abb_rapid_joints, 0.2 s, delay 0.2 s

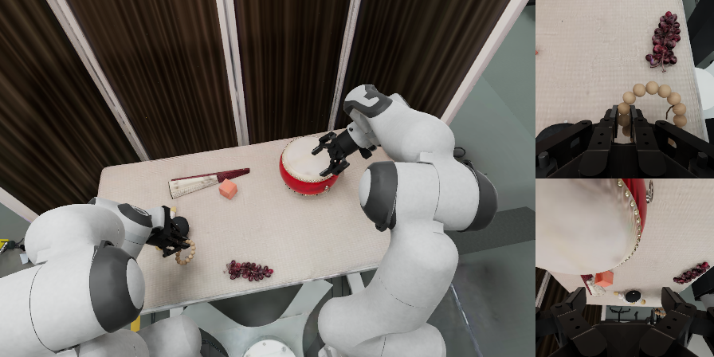R joints -22 20 8 -112 42 108 2, 558 -235 198, -8 71 -70, -99 -13 -2, 85. L joints 20 -8 -9 -160 -50 136 93, 351 232 118, 4 -52 -85, -100 -8 0, 13. Camera -84 -26 1106, 55 -3 -83, -9 -100 -2
T_ROB_R: MoveAbsJ [-21.7,20.1,8.2,-112.0,41.6,107.7,1.6], vmax, fine, tool0;
T_ROB_R: g_MoveTo 85.0;
T_ROB_L: MoveAbsJ [19.8,-8.2,-9.3,-159.9,-50.3,135.8,92.7], vmax, fine, tool0;
T_ROB_L: g_MoveTo 12.5;

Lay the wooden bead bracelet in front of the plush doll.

T_ROB_R: MoveAbsJ [-19.7,25.4,5.5,-102.4,31.9,109.7,6.1], vmax, fine, tool0;
T_ROB_R: g_MoveTo 84.7;
T_ROB_L: MoveAbsJ [20.6,-7.9,-12.3,-164.9,-40.6,149.6,85.2], vmax, fine, tool0;
T_ROB_L: g_MoveTo 0.0;
